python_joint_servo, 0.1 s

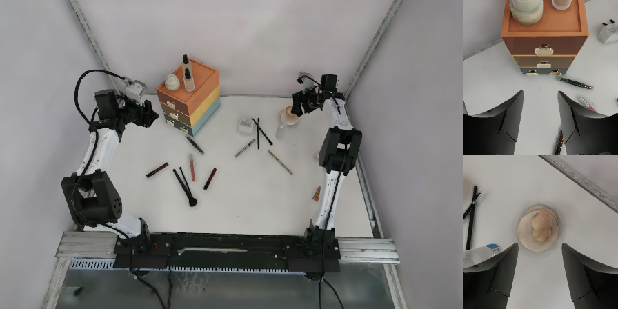R joints -7 136 120 -34 -32 -32, 593 -307 112, 62 45 -65, 59 -81 0, 62. L joints 11 87 70 -14 36 21, 439 303 238, 80 -45 -40, -50 -87 -1, 50. Camera -196 -7 989, 52 0 -86, 2 -100 1
right.servo_j([-0.122, 2.369, 2.101, -0.589, -0.550, -0.553])
right.gripper.move(0.062)
left.servo_j([0.199, 1.515, 1.221, -0.236, 0.635, 0.360])
left.gripper.move(0.050)

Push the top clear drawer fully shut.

finish()
